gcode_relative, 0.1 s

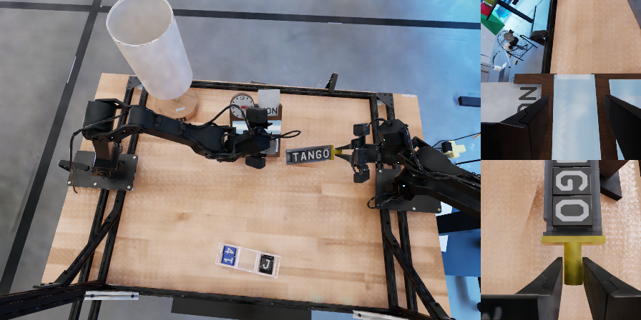R 106 -270 78, 26 71 -66, 86 14 49, 14. L 130 -34 142, 61 -57 -55, -70 -6 -71, 44. Camera -241 29 905, 34 2 -94, 7 -100 0

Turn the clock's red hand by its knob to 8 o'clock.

T1 G91 G1 X19.1 Y1.5 Z10.3 A-0.8 B-4.7 C-2.0 S0.0
T2 G91 G1 X0.0 Y0.0 Z0.0 A0.0 B0.0 C0.0 S45.6
